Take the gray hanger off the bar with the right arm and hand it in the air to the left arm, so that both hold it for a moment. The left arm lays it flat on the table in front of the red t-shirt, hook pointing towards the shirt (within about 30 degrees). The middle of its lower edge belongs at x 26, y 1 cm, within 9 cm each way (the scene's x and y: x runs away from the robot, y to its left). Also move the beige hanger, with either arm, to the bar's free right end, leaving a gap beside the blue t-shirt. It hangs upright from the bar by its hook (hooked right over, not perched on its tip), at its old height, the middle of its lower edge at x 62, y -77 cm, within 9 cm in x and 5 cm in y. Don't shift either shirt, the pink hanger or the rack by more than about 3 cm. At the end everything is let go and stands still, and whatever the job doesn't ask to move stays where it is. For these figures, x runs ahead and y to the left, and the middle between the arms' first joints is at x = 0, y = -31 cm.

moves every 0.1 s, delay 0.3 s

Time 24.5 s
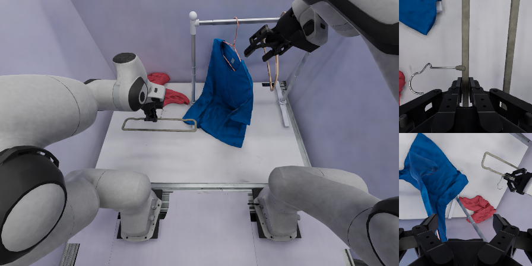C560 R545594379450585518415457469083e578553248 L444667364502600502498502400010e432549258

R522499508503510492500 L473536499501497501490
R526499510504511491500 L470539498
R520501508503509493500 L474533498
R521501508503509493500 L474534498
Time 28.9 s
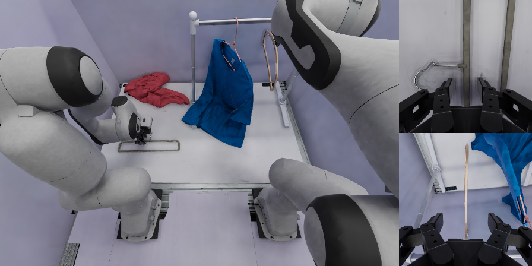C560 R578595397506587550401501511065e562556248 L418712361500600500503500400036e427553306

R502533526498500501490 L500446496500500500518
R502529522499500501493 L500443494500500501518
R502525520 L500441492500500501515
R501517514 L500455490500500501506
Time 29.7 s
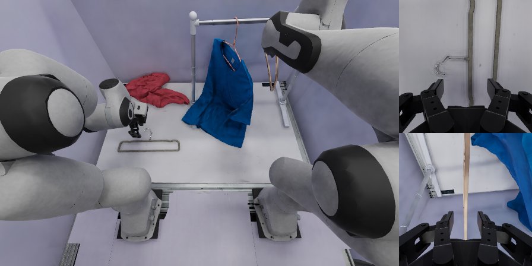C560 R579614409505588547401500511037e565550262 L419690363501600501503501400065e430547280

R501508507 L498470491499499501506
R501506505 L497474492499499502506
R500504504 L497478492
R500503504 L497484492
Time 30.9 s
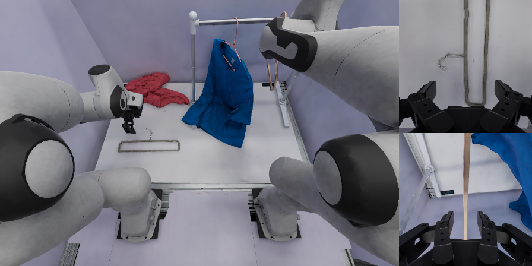C560 R579618412505588547401500511035e566550265 L419675361500600500503500400085e433548262

R500498501500499500487 L500502499
R500498501500499500494 L500502499
R499498501500499500494 L501502499
R499498501500499500494 L501502499
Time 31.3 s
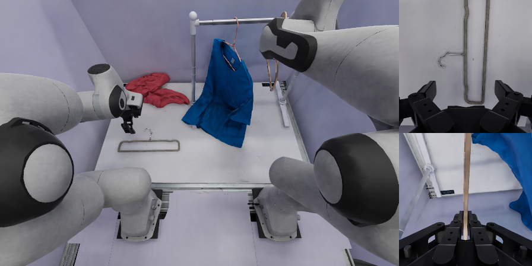C560 R579618412505588547401500511006e566549266 L418674360499600500504500400085e433548261

R499498501 L501502500
R499498501
R499499501
R500499501
R500496500
R500493499
R500493499
R499491497
R499491496
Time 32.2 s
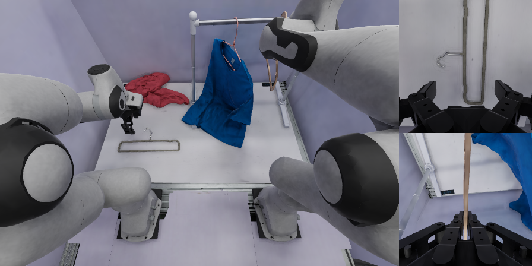C560 R579618412505588547401500511006e566549266 L418674360499600499504499400085e433548261

R499492495
R500494495
R500496494
R500498494
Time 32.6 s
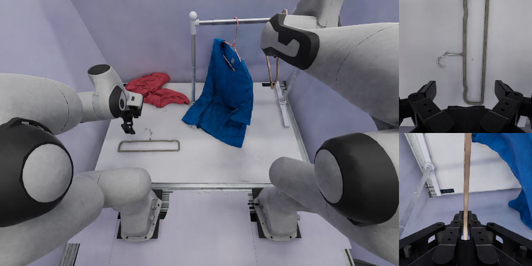C560 R579615412505588547401500511006e566549266 L419675360499600499504499400085e432548261

R500499494
R499499494
R499499494
R499499494
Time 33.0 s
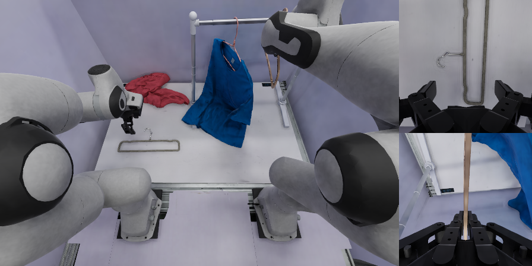C560 R579615413505588547401500511006e566549266 L419675360499600499504499400085e432548261

R499500494
R500502494
R500504495
R500504496
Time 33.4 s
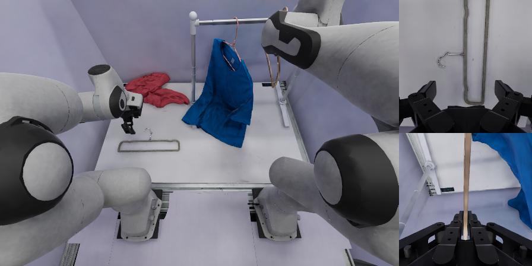C560 R579614412505588548401500510006e566550265 L418675360499600499504500400085e432548261

R500504497
R500503498
hold
hold
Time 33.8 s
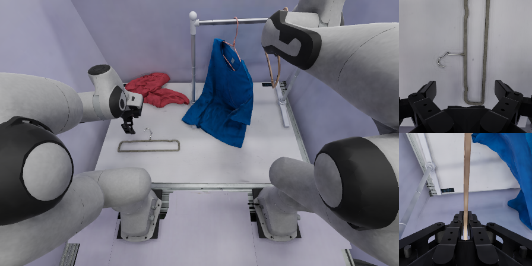C560 R579614411505588547401500510006e566550264 L418675360499600499504500400085e432548261

hold
hold
hold
hold
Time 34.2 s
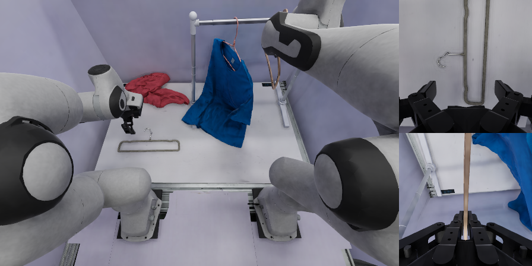C560 R579614411505588547401500510006e566550264 L418675360499600499504500400085e432548261

R506500501500501501494
R513500502500502501494
R528500502500503500494
R540501503500504500494
R538502504500504500494
R543502505499505499494
R545503507499505499494
R543502508500504499494
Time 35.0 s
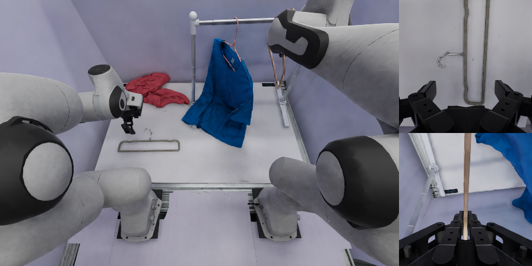C560 R586614410506588547401499513006e567550264 L418675360499600499504500400085e432548261

R543501509500504498494
R539500510500503498494
R534499511500503498494
R530498512500502498494
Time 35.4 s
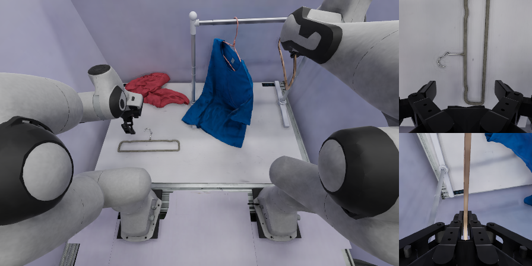C560 R597615410507588546402498518006e568549266 L418675360499600499504500400085e432548261

R525498512500502498494
R521501512500501497494
R517503512500501497494
R515505512
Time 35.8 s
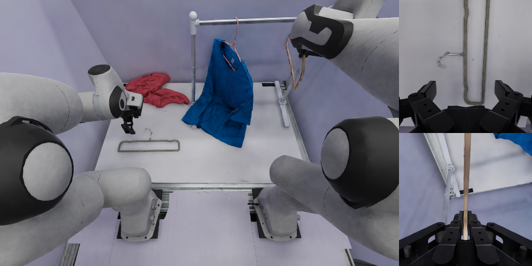C560 R606615410508588546402498521006e569549268 L418675360499600500504500400085e432548261

R514505512
R513507512
R512508511
R511508510
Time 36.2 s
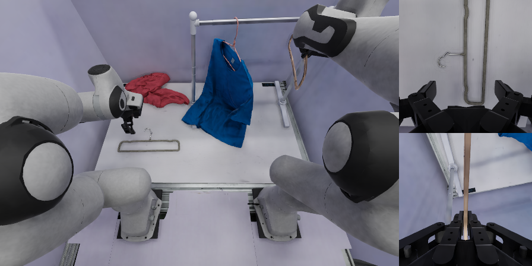C560 R608616411508588546403498522006e570548269 L418675360499600500504500400085e432548261

R510507509
R509506507
R509505507
R509505506
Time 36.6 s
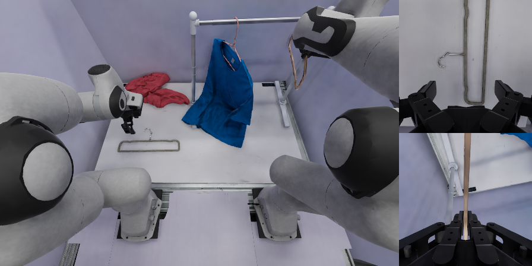C560 R609617412509588547403498522006e571548270 L418675360499600500504500400085e432548261

R509505506
R507505506
R505504505
R502503503
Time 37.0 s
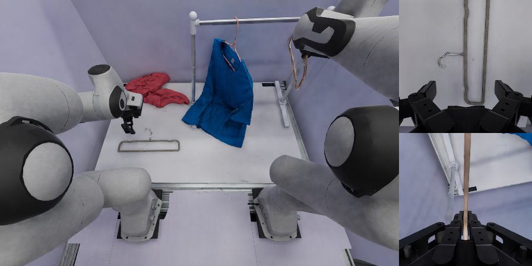C560 R610617413509588547402499522006e571548271 L418675360499600500504500400085e432548261

R500502501
hold
hold
hold
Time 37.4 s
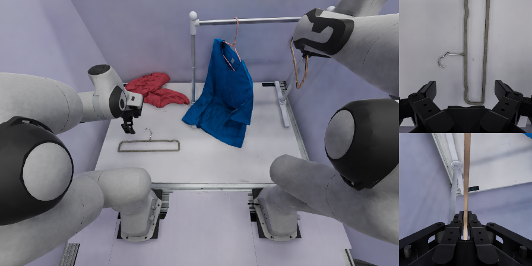C560 R611618414511588546402500522006e572548273 L418675360499600500504500400085e432548261

R499500499500501500530
R499500499500501501530
R499500499500501501527
R499498498500501500518
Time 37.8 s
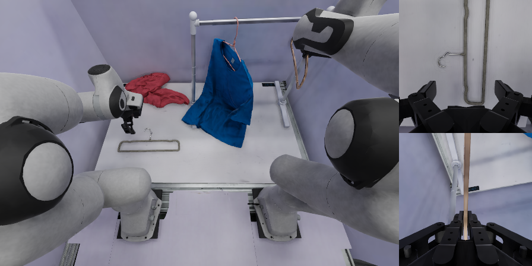C560 R612618414511588546402500522008e572548273 L418675360499600500504500400085e432548261

R499496498501501500508
R499496498
R499496498
R499496498
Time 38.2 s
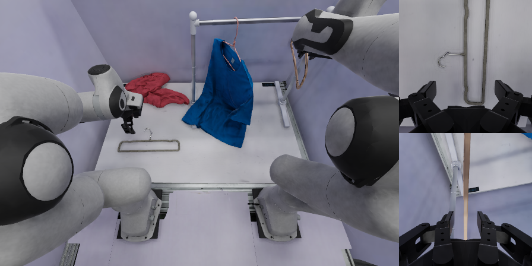C560 R612619414510588545403500522036e572547274 L418675360499600500504500400085e432548261

R499497498
R499498498
R499500499
R499502499
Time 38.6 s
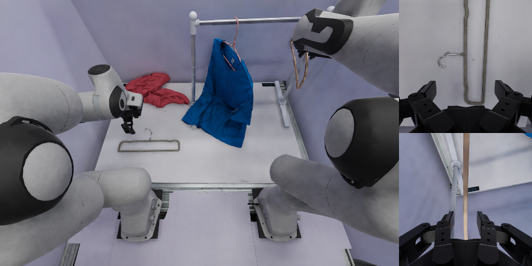C560 R612618414511588546403500523036e572548274 L418675360499600500504500400085e432548261

R498496496
R497489493
R495473485500500500506
R493459477501500500506
R492445469505500500523
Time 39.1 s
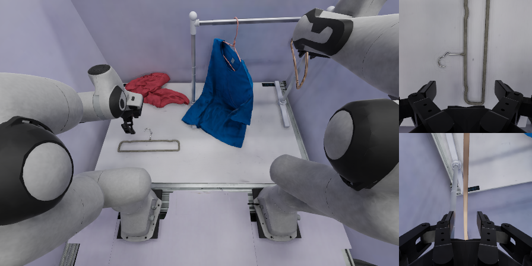C560 R611617414511588546403500523036e571548272 L418675360499600500504500400085e432548261

R490436464508500499520
R487436462509499500533
R486441461510498500523
R487456468508497500521
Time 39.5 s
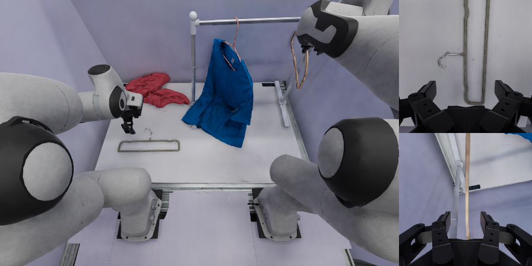C560 R611607408513587548403502524051e567550265 L418675360499600500504500400085e432548261

R490470475506497500511
R492486485503496501500
R495497493501496502500
R496502499500496502500
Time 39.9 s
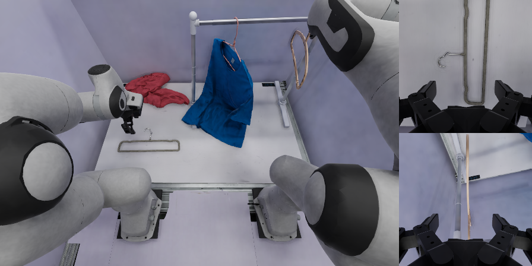C560 R608589398516582556403501526083e561555252 L418675360499600500504500400085e432548261

R497503501500496502500
R497502502500496502500
R498500502500496502500
R498499502500497501500
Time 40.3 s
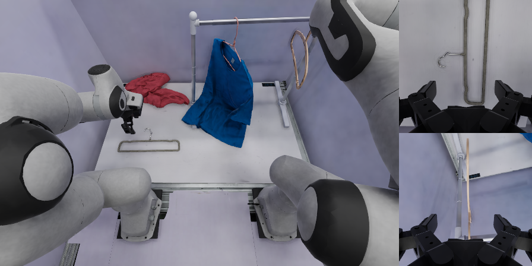C560 R608587395517581557404501526085e559557248 L418675360499600500504500400085e432548261

R499500502
R499500502
R499499502
R500499502
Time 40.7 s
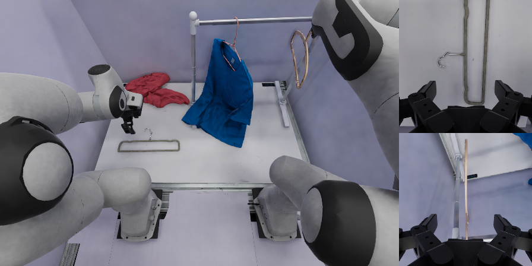C560 R607587395514581558403500523085e560557247 L418675360499600500504500400085e432548261

R500498501
R500498501
R500498501
R500498501
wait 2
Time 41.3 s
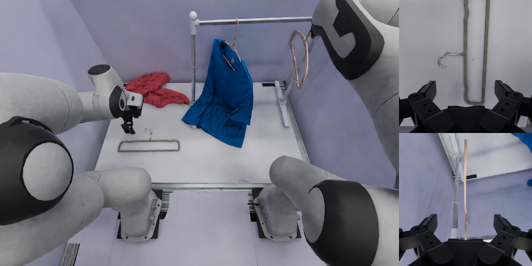C560 R607587395513581557403500522085e561556248 L418675360499600500504500400085e432548261

hold
hold
hold
hold
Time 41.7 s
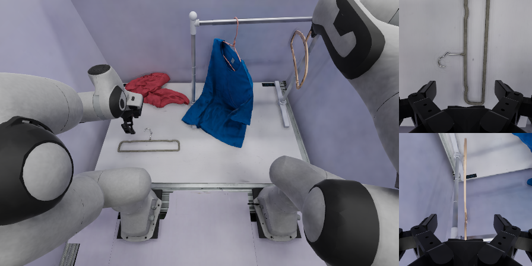C560 R607587395513581558403500522085e561556248 L418675360499600500504500400085e432548261

hold
hold
hold
hold
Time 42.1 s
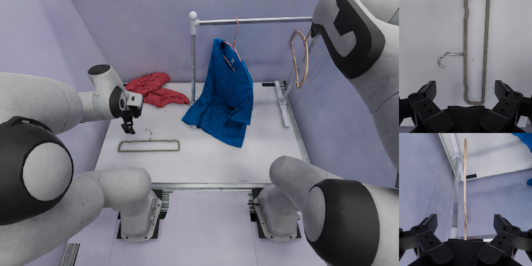C560 R607587395513581558403500522085e561556248 L418675360499600500504500400085e432548261

hold
hold
hold
hold
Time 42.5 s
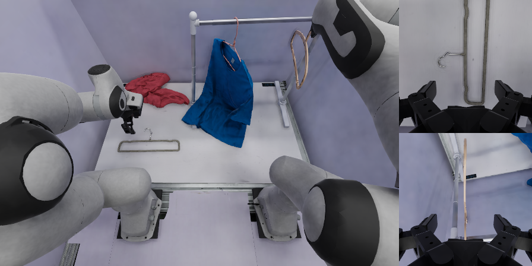C560 R607587395513581557403500522085e561556248 L418675360499600500504500400085e432548261

hold
hold
hold
hold
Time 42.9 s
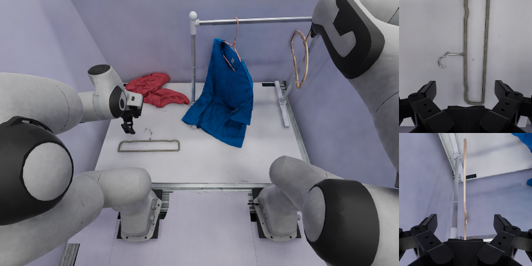C560 R606587395513581557403500522085e561556248 L418675360499600500504500400085e432548261

done
